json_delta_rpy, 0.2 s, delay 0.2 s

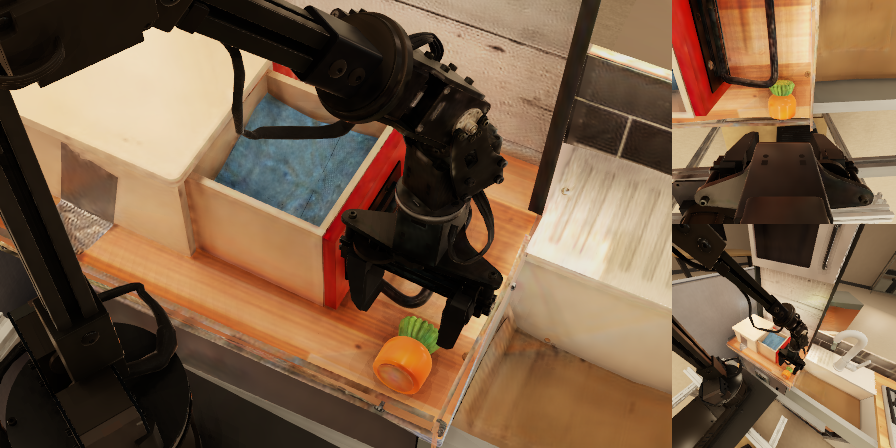R 161 -109 99, -14 -1 -99, -3 -100 1, 49. Camera -164 -225 660, 52 27 -81, 46 -89 0

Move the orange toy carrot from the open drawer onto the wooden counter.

{"arm": {"position": {"x": 0.3, "y": 0.3, "z": 0.0}, "grip": 0.99}}
